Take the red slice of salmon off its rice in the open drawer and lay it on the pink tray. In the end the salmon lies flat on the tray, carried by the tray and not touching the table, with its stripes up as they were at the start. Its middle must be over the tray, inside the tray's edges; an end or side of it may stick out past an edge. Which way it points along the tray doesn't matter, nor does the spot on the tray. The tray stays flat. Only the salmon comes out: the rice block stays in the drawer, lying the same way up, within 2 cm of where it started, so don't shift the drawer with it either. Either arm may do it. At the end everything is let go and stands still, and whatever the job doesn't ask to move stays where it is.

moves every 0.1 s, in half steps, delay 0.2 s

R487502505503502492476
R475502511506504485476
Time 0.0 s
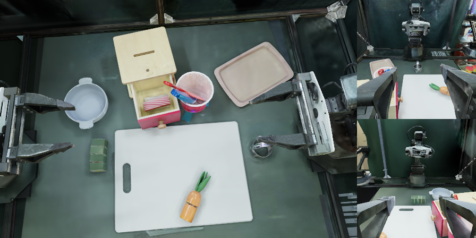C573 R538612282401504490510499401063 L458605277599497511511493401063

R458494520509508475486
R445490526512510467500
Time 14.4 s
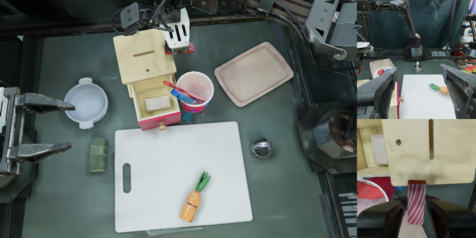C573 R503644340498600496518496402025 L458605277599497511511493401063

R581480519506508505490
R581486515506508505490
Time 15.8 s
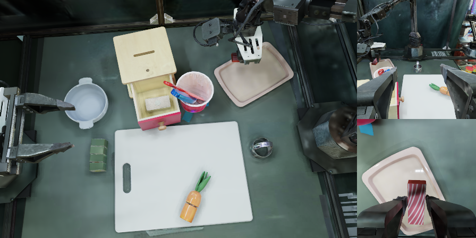C573 R550660343505600498507498400025 L458605277599497511511493401063

R542534498504504502490
R534526498
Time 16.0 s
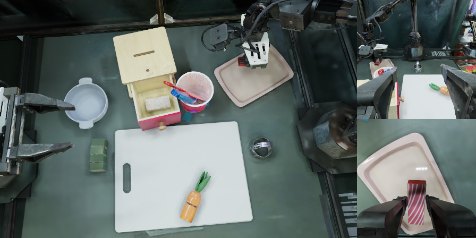C573 R555664342506600498505498400025 L458605277599497511511493401063

R524518501504502502490
R516514502
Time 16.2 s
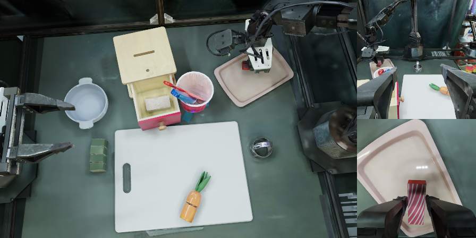C573 R559669342507600498504498400025 L458605277599497511511493401063

R512512503
R510512503
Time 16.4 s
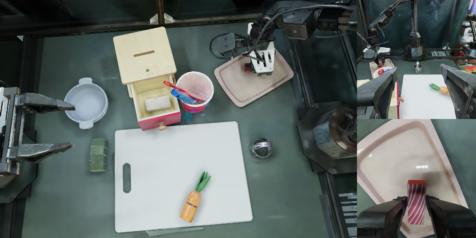C573 R560671341507600499504498400025 L458605277599497511511493401063

R510510503
R508506503
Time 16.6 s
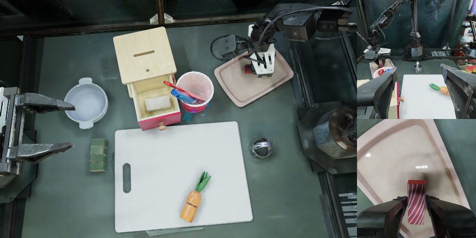C573 R561673341507600499504499400025 L458605277599497511511493401063

R506504505
R506506503
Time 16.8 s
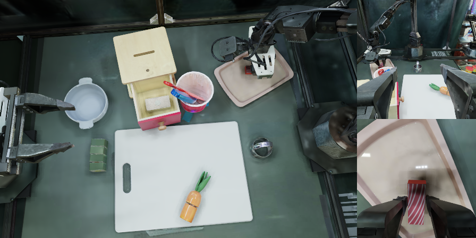C573 R562674341507600499504499400025 L458605277599497511511493401063

R506508503
R504504502
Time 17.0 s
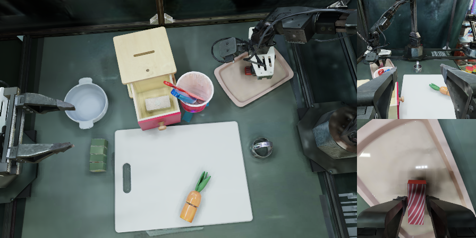C573 R562675341507600499504499400025 L458605277599497511511493401063

R504498502
R504494504
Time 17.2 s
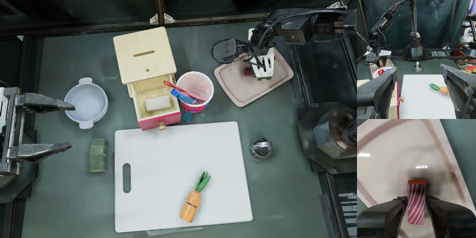C573 R562677341507600499504499400025 L458605277599497511511493401063

R504492502
R504492502
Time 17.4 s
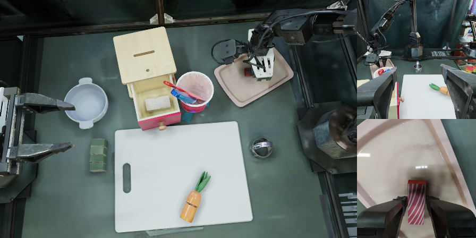C573 R562677341507600499504499400025 L458605277599497511511493401063

R504492502
R504492504
R504492502
R504492502
R504492504
R502490504
R502490504
R502490504
R504492502
R502492504
R502492504
R502490504
R502492504
R502492502
R502492502
R502492502
R502492502
R502492502
R502494502
hold
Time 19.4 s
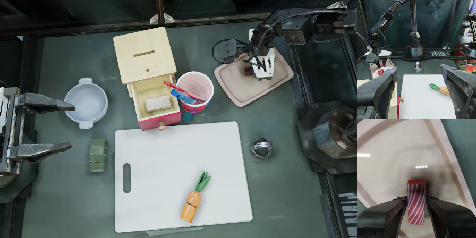C573 R562677341507600499504499400025 L458605277599497511511493401063

hold
hold
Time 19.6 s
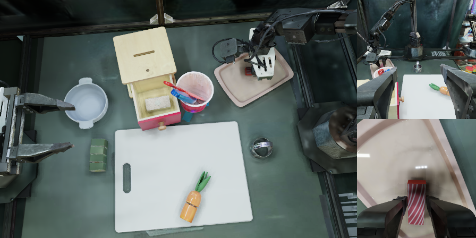C573 R563676342506600500503499400025 L458605277599497511511493401063

hold
hold
hold
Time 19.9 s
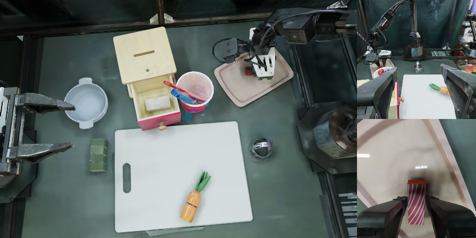C573 R563676342506600500503500400025 L458605277599497511511493401063

R498500500500500500521
R500500500500500500521
R498500500500500500515
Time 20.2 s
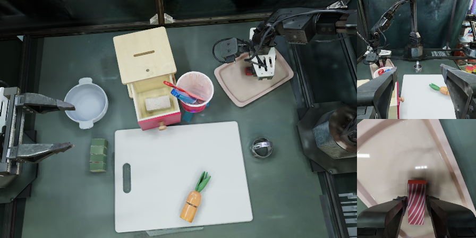C573 R563676342506600500503500400027 L458605277599497511511493401063

hold
hold
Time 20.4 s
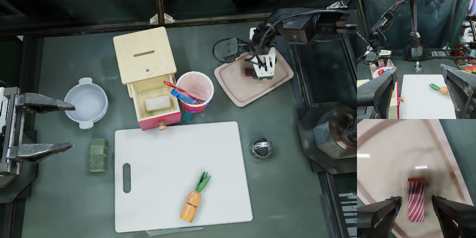C573 R563676342506600500503500400043 L458605277599497511511493401063

hold
hold
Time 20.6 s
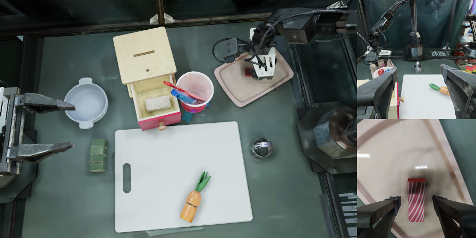C573 R563676342506600500503500400044 L458605277599497511511493401063

R500486500
R500472498
R500438498
R498412498
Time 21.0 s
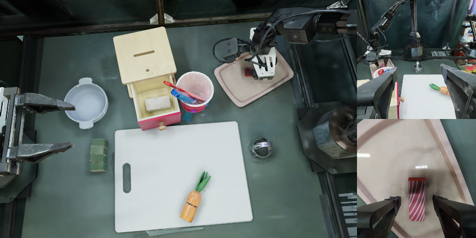C573 R563675341507600499503499400044 L458605277599497511511493401063

R503398494
R507396491
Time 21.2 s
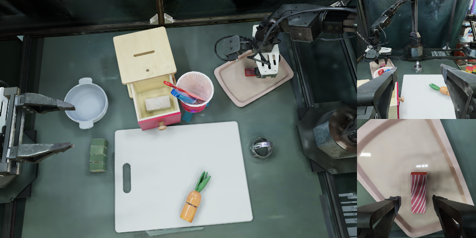C573 R564670341507600499503499400044 L458605277599497511511493401063

R507412489
R507426489
